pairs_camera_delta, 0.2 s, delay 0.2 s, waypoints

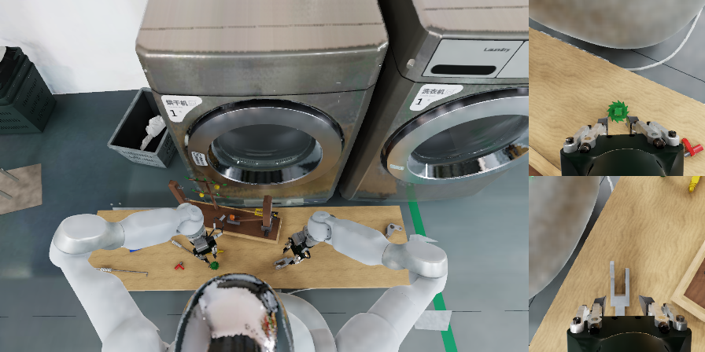R 95 348 1313, -36 58 73, -42 -80 43, 47. L -214 344 1274, 14 66 74, -88 42 -20, 25. Camera 1491, -2 -47 -88

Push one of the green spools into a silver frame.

R: position x=+0 y=+4 z=+4 rotation rx=-0.1 ry=+0.1 rz=+0.0 grip=-1 | L: position x=+1 y=+4 z=+5 rotation rx=-0.2 ry=-0.1 rz=+0.1 grip=+1
